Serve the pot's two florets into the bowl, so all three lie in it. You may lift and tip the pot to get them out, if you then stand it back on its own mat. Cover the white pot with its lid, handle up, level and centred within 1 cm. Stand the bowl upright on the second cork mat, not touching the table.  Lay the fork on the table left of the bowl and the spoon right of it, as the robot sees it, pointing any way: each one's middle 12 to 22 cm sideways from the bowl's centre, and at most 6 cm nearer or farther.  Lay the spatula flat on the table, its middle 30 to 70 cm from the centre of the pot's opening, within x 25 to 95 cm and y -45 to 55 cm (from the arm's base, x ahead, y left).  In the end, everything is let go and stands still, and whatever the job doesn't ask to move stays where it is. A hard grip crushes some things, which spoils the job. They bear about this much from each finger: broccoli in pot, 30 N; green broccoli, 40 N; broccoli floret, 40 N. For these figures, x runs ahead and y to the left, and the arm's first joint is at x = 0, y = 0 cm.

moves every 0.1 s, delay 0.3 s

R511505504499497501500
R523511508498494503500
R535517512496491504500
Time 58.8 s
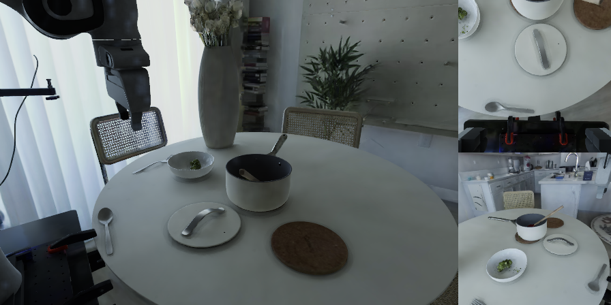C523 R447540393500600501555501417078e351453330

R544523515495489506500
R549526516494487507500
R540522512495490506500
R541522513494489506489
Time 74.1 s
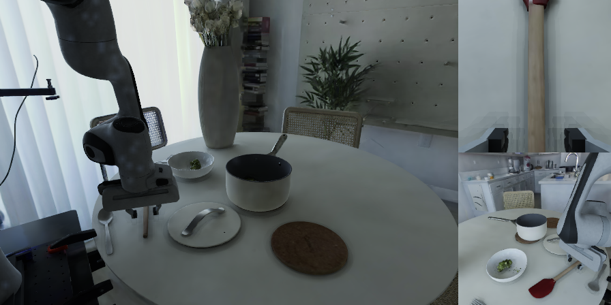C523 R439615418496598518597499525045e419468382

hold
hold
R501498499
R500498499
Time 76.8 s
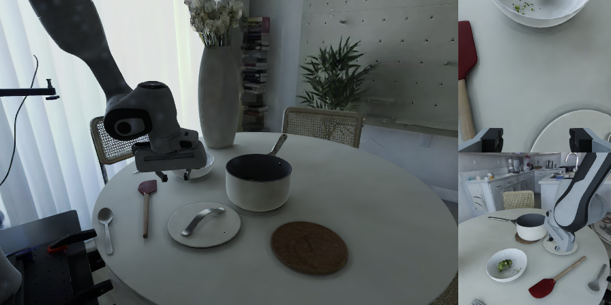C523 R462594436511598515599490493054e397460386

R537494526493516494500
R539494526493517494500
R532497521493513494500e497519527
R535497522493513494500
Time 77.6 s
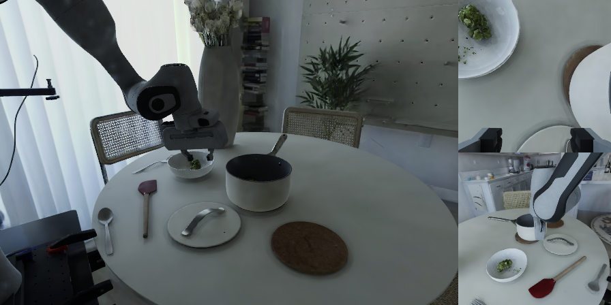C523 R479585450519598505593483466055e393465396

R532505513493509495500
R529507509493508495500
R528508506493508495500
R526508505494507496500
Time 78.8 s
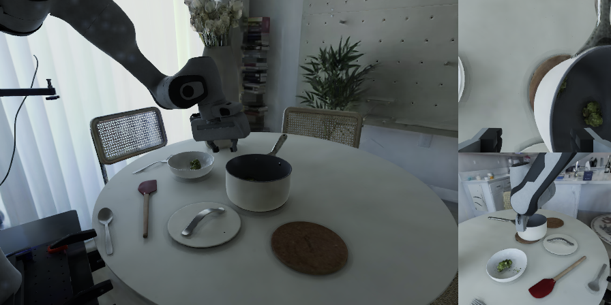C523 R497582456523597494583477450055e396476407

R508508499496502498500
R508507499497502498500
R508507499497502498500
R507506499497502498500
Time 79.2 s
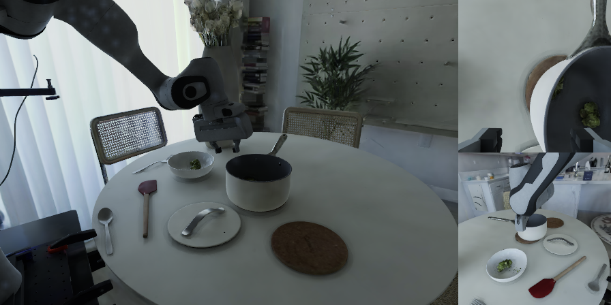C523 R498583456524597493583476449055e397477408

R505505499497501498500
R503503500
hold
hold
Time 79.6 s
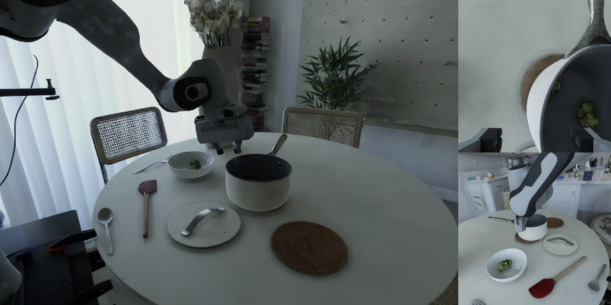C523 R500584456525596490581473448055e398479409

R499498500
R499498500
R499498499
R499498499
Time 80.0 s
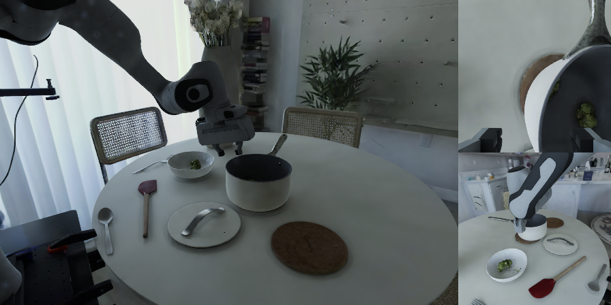C523 R501585456526596489581472449055e398480410

R498499499
R498499499
R498499500
R498499500
R500509498
R503519497
R503520496
R504526497
R505527499
R506527501
R506525502503499499500
R507521504503499499500
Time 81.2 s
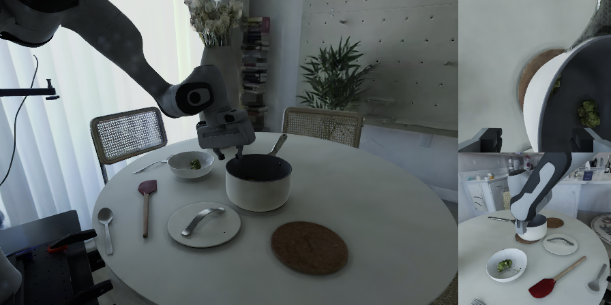C523 R501589454525596487581472449055e399481410

R507519505504499499500
R506517506504499499500
R506517506504499499500
R506517505503499499500
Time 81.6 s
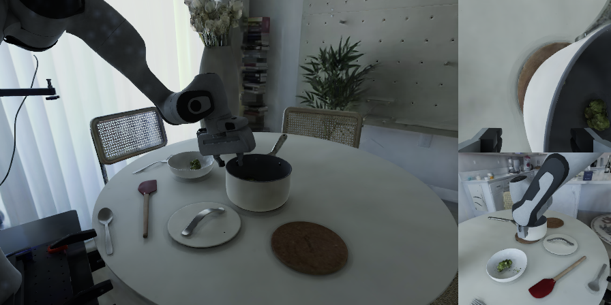C523 R501594453524596487581472449055e401484411

R506516505503499499500
R506513505503498499500
R506511506503498499500
R505509506503498499500
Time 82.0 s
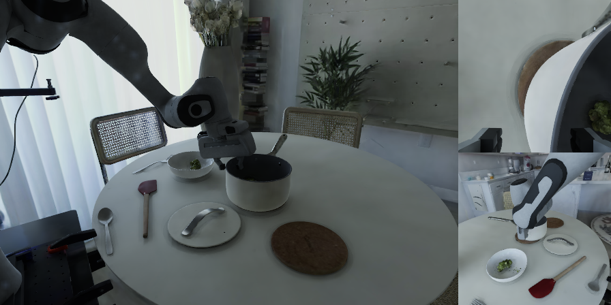C523 R501597453524596487581473448055e402485412

R505508506503498499500
R505507505503499499500
R505507505503499499500
R504507504
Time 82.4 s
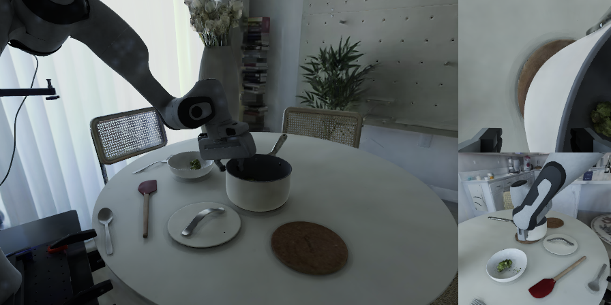C523 R501597453524596487581472448055e402486412

R503506503
R502503502
hold
hold
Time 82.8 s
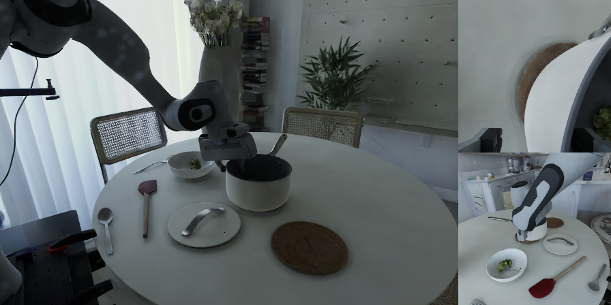C523 R502599454525596489581473448055e403487413

hold
hold
R500501499500500500460
R500501499500500500460
R500501499500500500460
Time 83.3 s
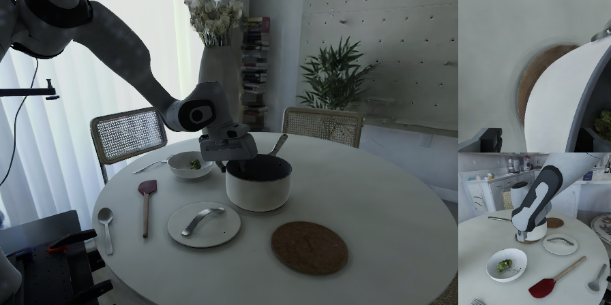C523 R503599455525596490581473448055e403487413

R500501499500500500477
R498498499500499500489
R498498498499499500490
R499498498499500500490
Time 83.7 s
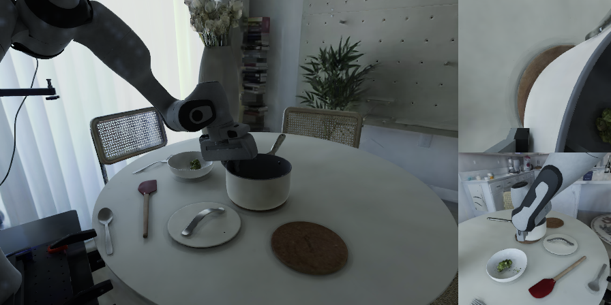C523 R503599455525596490581473448010e403487413

R499498498
R498498498
R498498498
R498498498
R498498498
R498498498
R498498498
R498498498
R498498498
R498498498
R498498498
R498498498
R498498498
R499498498
R499498498
R499498499
R500498499
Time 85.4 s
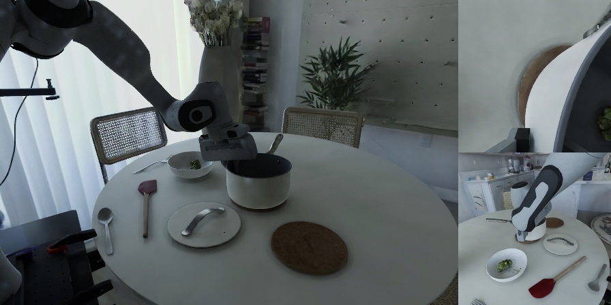C523 R502599455525596490581473449010e403487413

R500498499
R500498499
R500498499
R501489499
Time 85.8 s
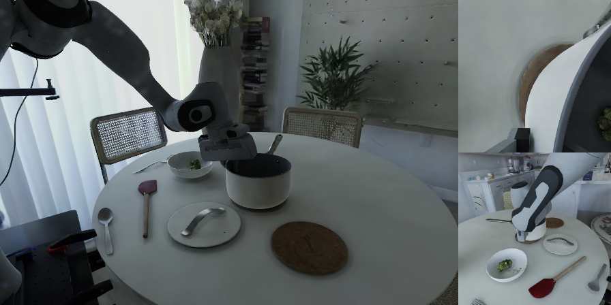C523 R502599454525596489581473449010e402487413

R501480500
R501471500
R502463503
R504464506503499498490
R506467509504499497490
R507472510505499497490
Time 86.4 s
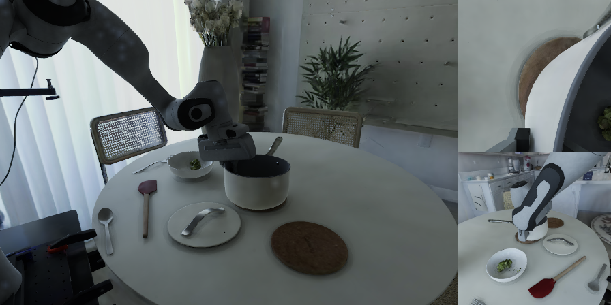C523 R501598452523596486582473449010e402486413

R507477509504499497490
R507480509504499497490
R508480509504499497490
R507481509504499497490
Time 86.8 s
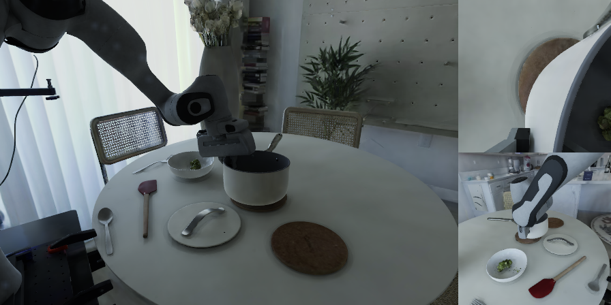C523 R500595452523596487581474448010e401483411

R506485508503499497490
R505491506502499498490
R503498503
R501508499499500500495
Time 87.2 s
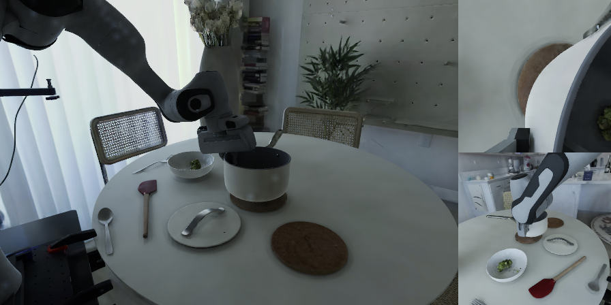C523 R501590453524596489581474448010e400482410

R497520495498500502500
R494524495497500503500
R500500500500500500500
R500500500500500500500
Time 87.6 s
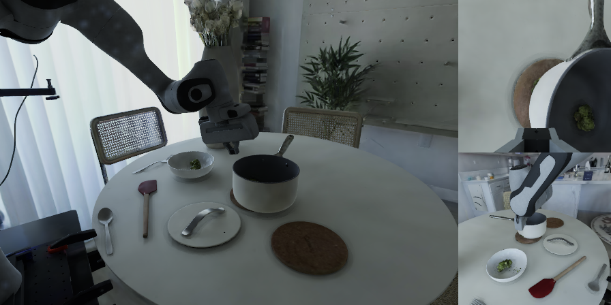C523 R504584455527596492581473448000e400480409

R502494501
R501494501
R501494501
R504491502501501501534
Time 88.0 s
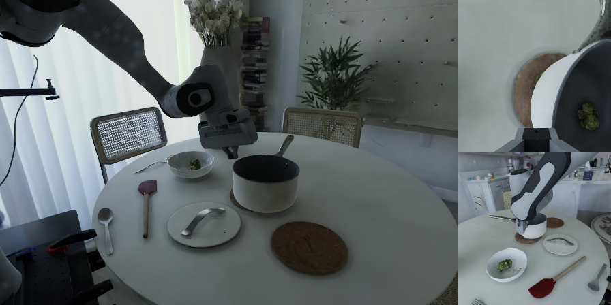C523 R503587454527596490581472449000e400481410

R508489502501501501534
R509487503500501502540
R509488502500501503532
R506491501500501503520
R503494501500500503508
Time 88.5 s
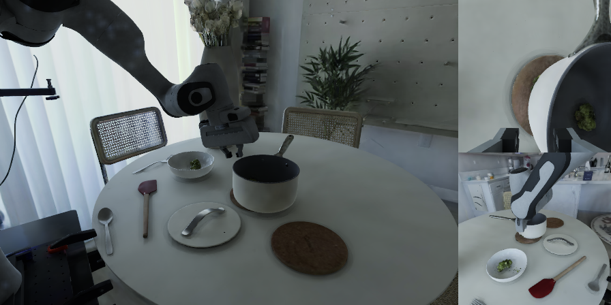C523 R505585455528596491581471448039e400481409

R500497500
R499498500499500503500
R498498500499500503500
R498498500
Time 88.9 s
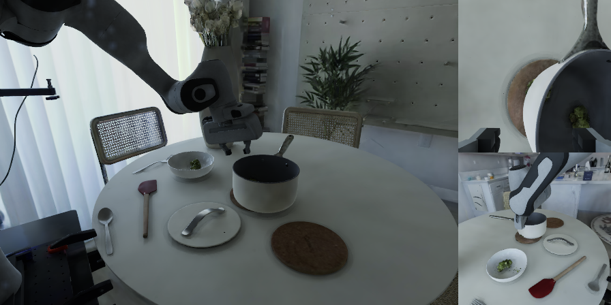C523 R507583455528596491580472447059e401481409

R499498501
hold
hold
hold
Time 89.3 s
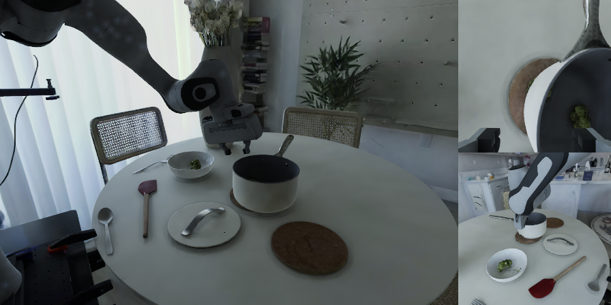C523 R506583455526596490580473447059e401481409

hold
hold
hold
R501508499
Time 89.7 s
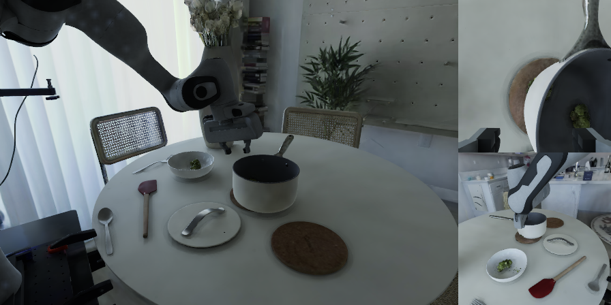C523 R506583455525596490581473447059e401481409

R502516497
R504525496500499500500
R506531496
R508531496
R508530499
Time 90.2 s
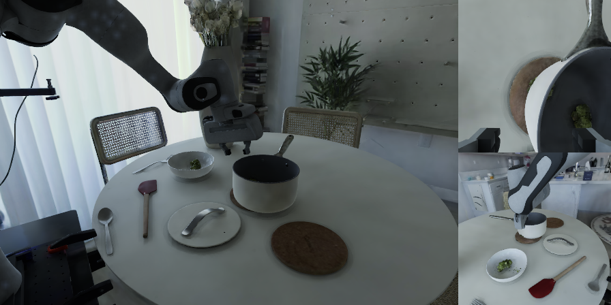C523 R506585454524597490581475448059e402481409

R508527501
R507523503
R507520504501499497500
R507516504501499497500
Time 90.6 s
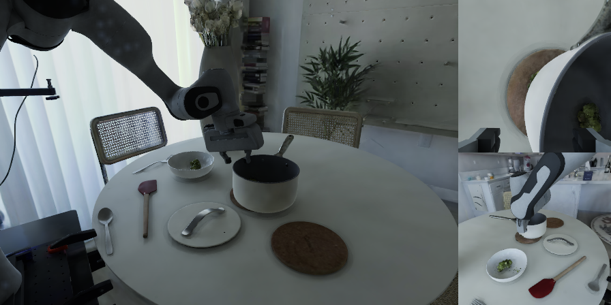C523 R506592452523597489582475449059e405484410

R507515504502500497500
R507516504502500498500
R507517503502500498500
R508515503502500497500
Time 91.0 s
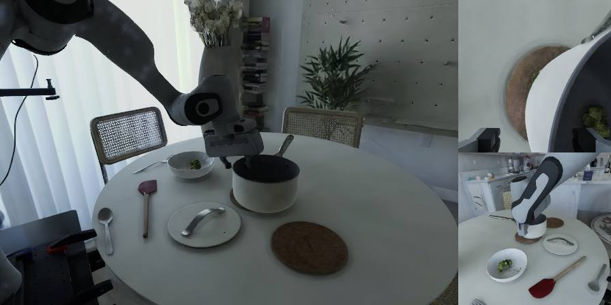C523 R506595452523597488582474450059e406486411

R507512503502500497500
R507510504502501497500
R506509504502501497500
R506508504502501497500
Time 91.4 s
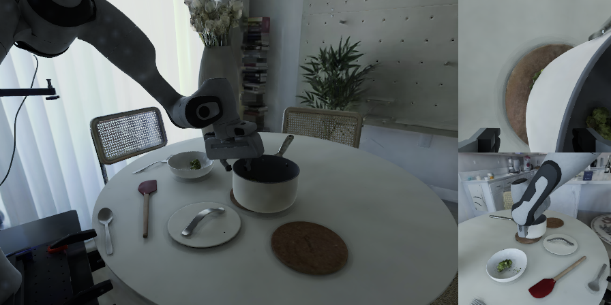C523 R507597452523597489583474450059e406487411

R506508503502501498500
R505507503
R504505502
R503503501
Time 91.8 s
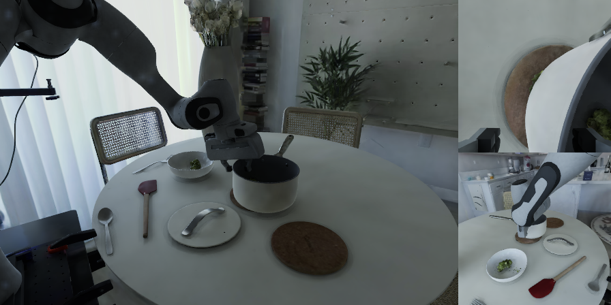C523 R507598453524597490582474449059e406488412

hold
hold
hold
hold
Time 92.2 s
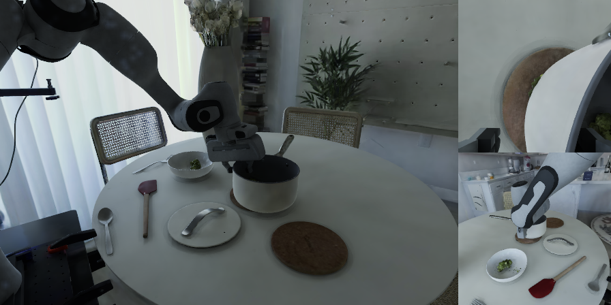C523 R508599453525596490582474448059e407489412

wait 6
R500501499500500499460
R500501499500500499460
R500501499500500500460
R499501498499500500476
R498501499499499500488
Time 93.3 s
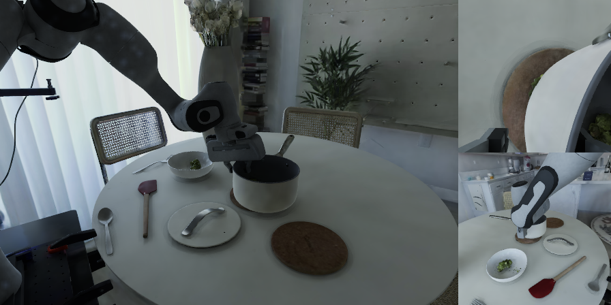C523 R508599453525596491582474448023e407489413

R498501499499499500489
R498501499499500500490
R498501499
R498501499
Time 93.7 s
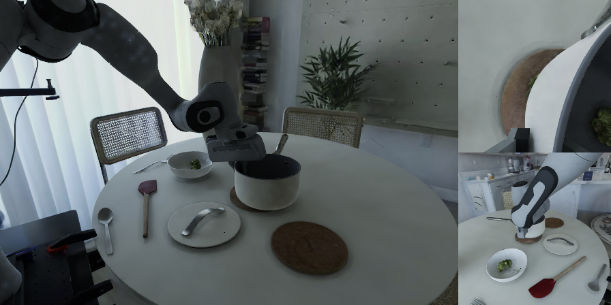C523 R509599453525596491582474449010e407489413

R498501499
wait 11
R498492499
R498483499
R498474499
R498465499
R498465499
R499465500
R501466501
R502466501
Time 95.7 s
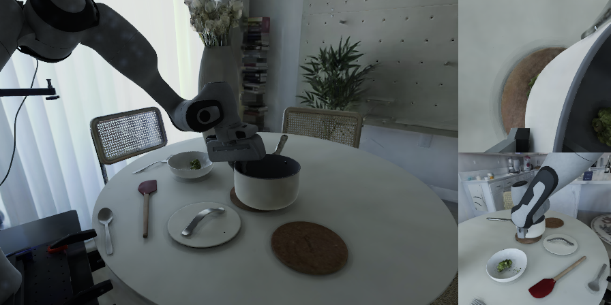C523 R508599453524596489582474449010e406489413

R502467503
R502469505503501499490
R500476505504501499490
R499485504503501500490
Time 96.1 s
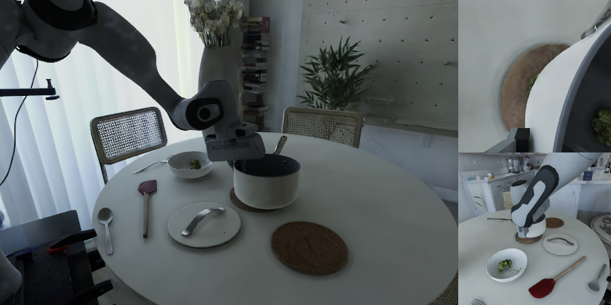C523 R508596452524596487582472450010e405488412

R499494502
R499502501
R500505501
R501505502
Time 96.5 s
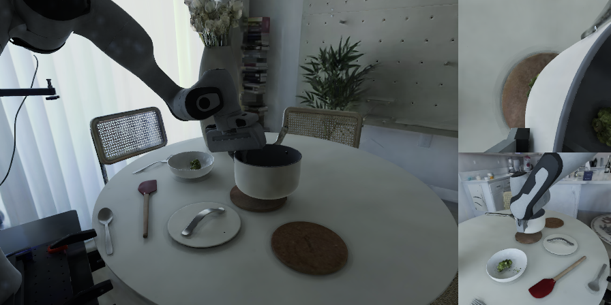C523 R508589453525596490582474449010e404484410

R502504504
R503503504
R504503504
R504502503
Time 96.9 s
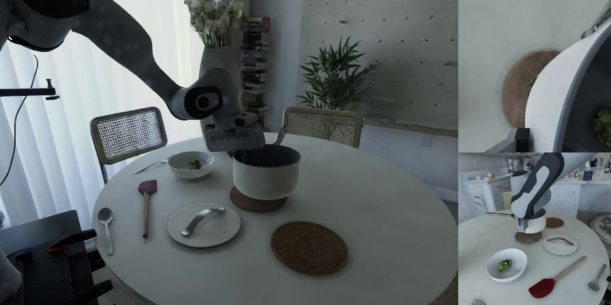C523 R507590452524597490582474448010e404483410

R505502503
R505501503
R505501502
R504500501
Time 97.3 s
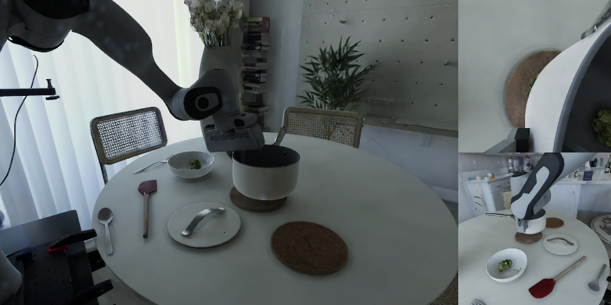C523 R507590452524597490582474449010e404484410

R503500500
R502500499
hold
hold
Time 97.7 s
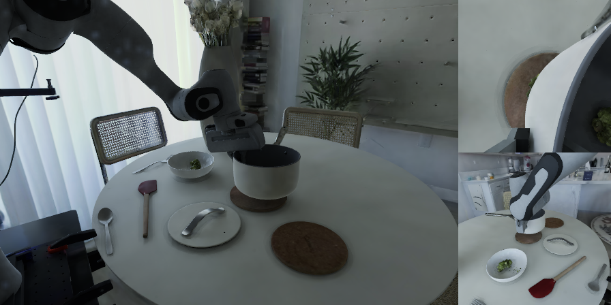C523 R508590453525596490582473449010e404484411

hold
hold
hold
R498499501503500504490
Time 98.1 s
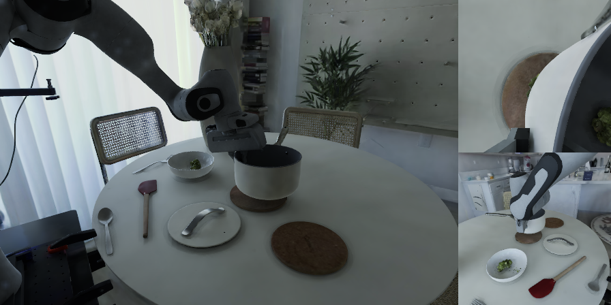C523 R509590453525596490582473449010e405485410

R497498502505500508490
R493489504509500514490
R488480506512500520490
R481468508515501524490
R476458511516501526490
R469454514517501527490
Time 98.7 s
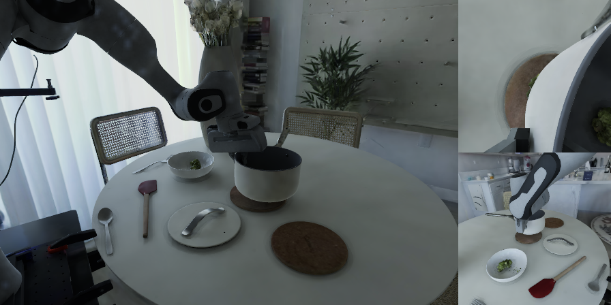C523 R508591454518598494582482446010e408483408

R464453517518501527490
R460455520518502526490
R457457521518502525490
R455458523518502524490
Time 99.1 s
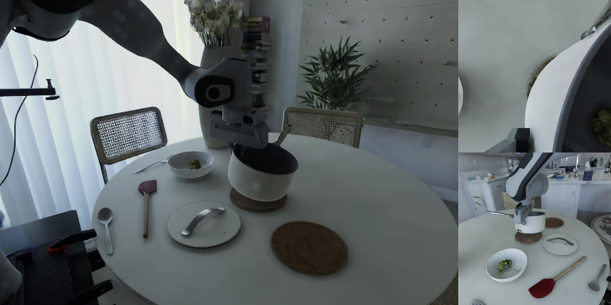C523 R504582456496600508581508442010e412478401

R455458524518502523490
R455457524518502522491
R455456525518502521491
R454455526517503520491
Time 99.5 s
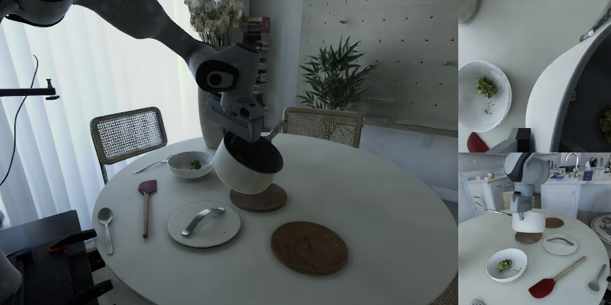C523 R496572461477595523573532440008e413473395

R453454527517503520491
R452454527517504519491
R452454527516504519491
R450458529517505519491
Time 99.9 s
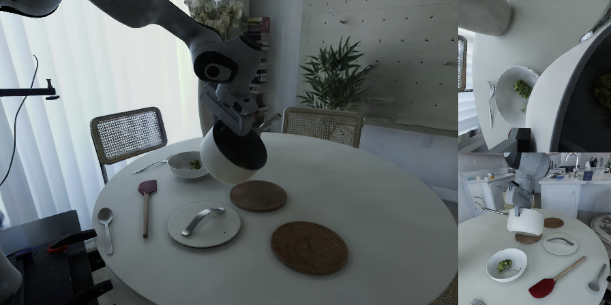C523 R488563468465586537565551443008e412470392

R448462531518505520491
R447470534519505521491
R446476536519505521491
R447481537520505521491
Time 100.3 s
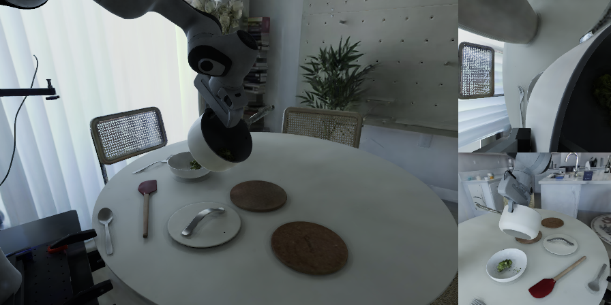C523 R480554477458575551554566447008e410467390

R449483537521505520491e499495493
R452483537523506520492e501496494
R456483536525507520492
R462482533525508519493
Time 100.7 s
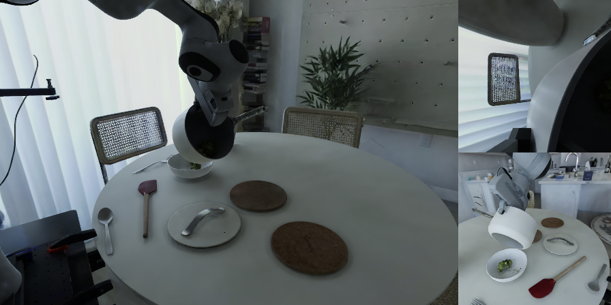C523 R469552488451559564538580455007e410467389

R465483531526507519494
R470483525526507519494
R474482520527506520494
R481483512528504520494
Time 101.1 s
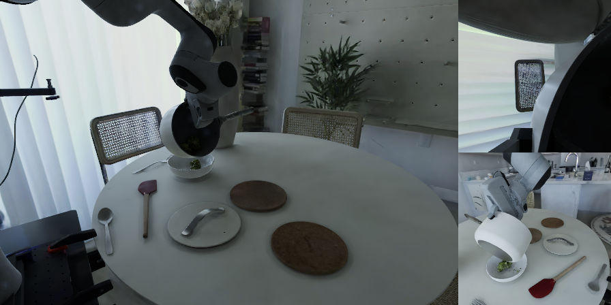C523 R460551497450538578522593469006e411468390

R487483506528503520494
R494484498528503520494
R499485493528503519494
R503485489528502519494
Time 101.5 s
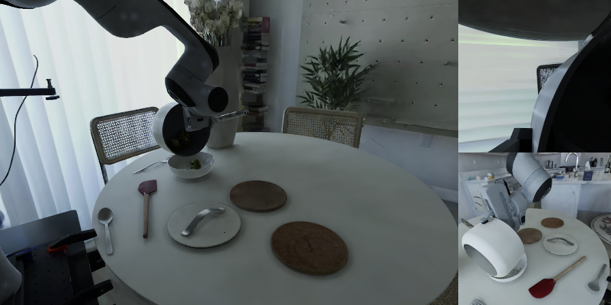C523 R456552502451511586503599489006e415471391

R505485488527501518494
R506484487526501517494
R506483488525501516494
R507482489525501515493
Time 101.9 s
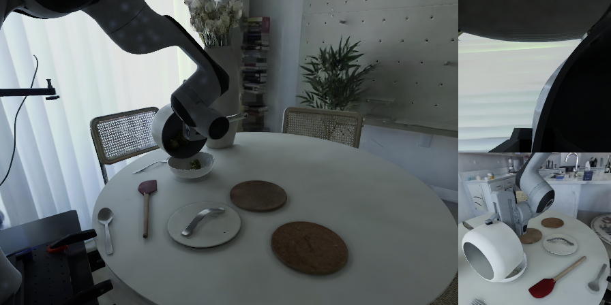C523 R458554498452492587490599504006e420475392

R507481490524501514493
R509481490525502514492
R509480490525501514492
R510480488525501514492
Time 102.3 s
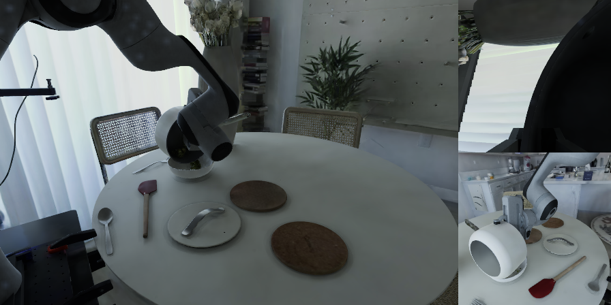C523 R461556492454475585479596517008e426481391

R512481487525502514492
R513481485525502514492
R513481485524502513492
R509480490521502511492
